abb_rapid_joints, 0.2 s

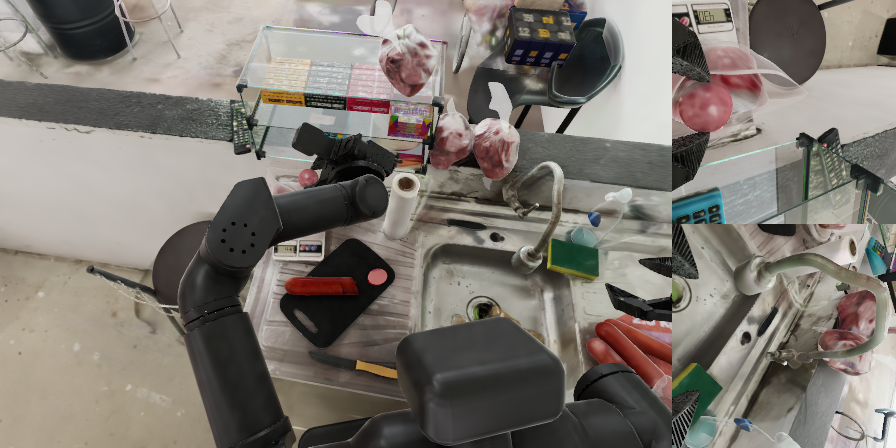R joints 23 -25 -70 -152 6 75 96, 270 -444 245, 74 30 -60, 38 -93 1, 95. L joints -109 14 -116 -90 163 -55 85, 610 124 216, 47 43 -78, 85 -45 27, 47. Camera 36 147 977, 50 -7 -86, -15 -99 0
T_ROB_R: MoveAbsJ [23.2,-25.1,-69.7,-151.6,5.9,75.5,95.5], vmax, fine, tool0;
T_ROB_R: g_MoveTo 94.6;
T_ROB_L: MoveAbsJ [-109.1,14.4,-115.7,-90.2,163.1,-55.3,84.6], vmax, fine, tool0;
T_ROB_L: g_MoveTo 47.4;

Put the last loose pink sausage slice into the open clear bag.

T_ROB_L: MoveAbsJ [-109.0,14.2,-115.6,-88.7,163.2,-54.5,84.2], vmax, fine, tool0;
T_ROB_L: g_MoveTo 44.6;
